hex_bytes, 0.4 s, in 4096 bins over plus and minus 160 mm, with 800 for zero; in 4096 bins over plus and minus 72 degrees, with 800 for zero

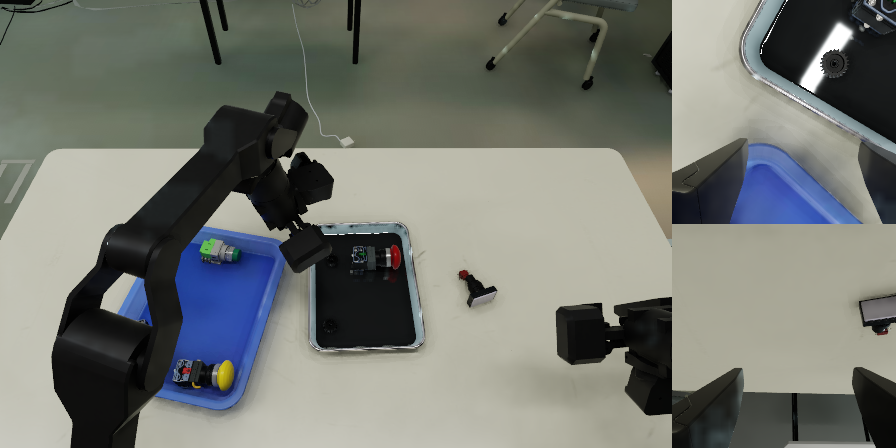R 344 520 233, -5 78 62, -100 0 -8, 55. L -64 566 383, 18 98 9, 51 -1 -86, 56. Camera 649, 0 81 58, 100 0 0

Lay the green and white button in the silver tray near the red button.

80080080080080080058A4564EB7188A2769434172
